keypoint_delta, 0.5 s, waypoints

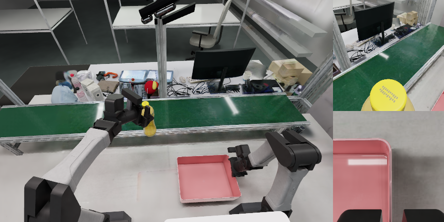R 376 935 328, -6 96 29, 100 4 4, 2. L -98 568 481, 62 36 70, 75 -2 -66, 61. Camera 1013, -1 75 67, 100 1 0

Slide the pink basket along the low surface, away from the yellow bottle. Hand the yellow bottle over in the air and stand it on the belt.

R634497509508498508499497510 L587508440524500385610498402
